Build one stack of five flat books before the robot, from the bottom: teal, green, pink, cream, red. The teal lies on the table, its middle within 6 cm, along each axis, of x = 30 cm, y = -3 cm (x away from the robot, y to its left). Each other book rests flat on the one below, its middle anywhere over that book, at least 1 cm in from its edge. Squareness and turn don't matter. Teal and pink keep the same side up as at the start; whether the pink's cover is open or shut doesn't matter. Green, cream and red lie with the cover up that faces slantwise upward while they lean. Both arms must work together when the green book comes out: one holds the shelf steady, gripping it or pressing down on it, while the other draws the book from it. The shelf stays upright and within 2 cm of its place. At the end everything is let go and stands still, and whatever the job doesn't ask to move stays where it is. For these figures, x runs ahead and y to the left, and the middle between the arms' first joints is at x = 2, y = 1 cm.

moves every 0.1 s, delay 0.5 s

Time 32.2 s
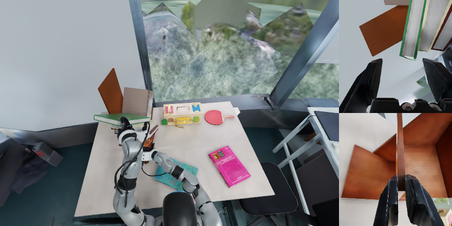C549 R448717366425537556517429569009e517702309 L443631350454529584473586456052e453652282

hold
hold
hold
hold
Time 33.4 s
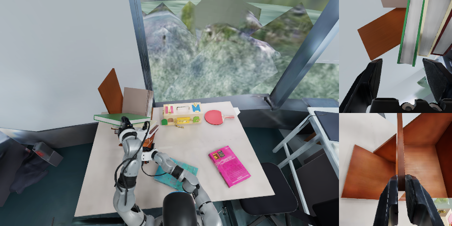C549 R448717366425537556517429569009e517702309 L442634353454530584472585455051e453653283

L499501500501501500483
L499502500501501500487
L499502501501500500464
L499501501501500500464
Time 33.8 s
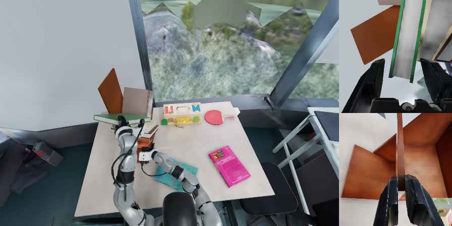C549 R448717366425537556517429569009e517702309 L437637358454530583472585454043e452655286

L499501502500500500465
hold
hold
L507492495
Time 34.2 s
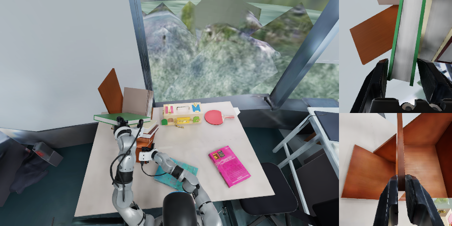C549 R448717366425537556517429569009e517702309 L436638358454530584472585455036e451655286

L514483489
L527484487502503498490
L536490487504506494476
L539496488505508493477
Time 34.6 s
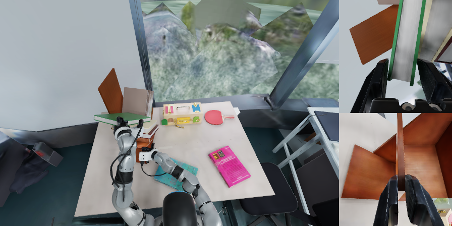C549 R448717366425537556517429569009e517702309 L436638358454530584473585455036e451655286

L544499491505509493477
L545500492506510493490
L545501492506510492490e500501501
L535499493505508494490e500501503
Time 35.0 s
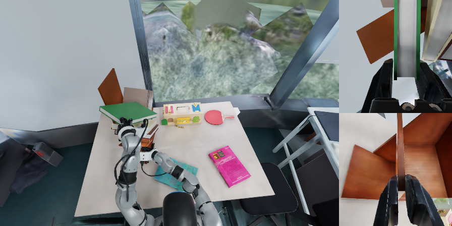C549 R448717366425537556517429569009e517702309 L442634356455529584471585455024e454654285

L532496492506507495490
L536497492507507494490
L541499492507509494490
L532499494505507494490
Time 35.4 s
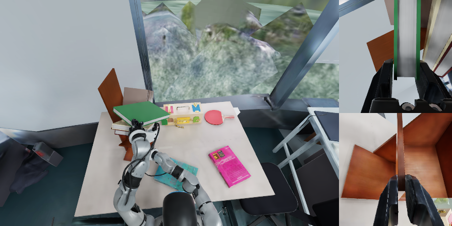C549 R448717366425537556517429569009e517702309 L456636354466528590473589462024e453653283

L527499494504506494490
L524498495504505495490
L522498495504505495490
L518497495503505495490
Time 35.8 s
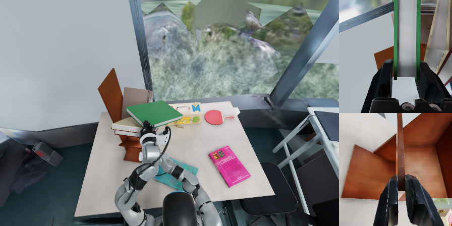C549 R448717366425537556517429569009e517702309 L469637353476525594475592469024e454653284

L514497495503504496490
L512497496503503497490
L510497496503503497490
L509496497502502497490
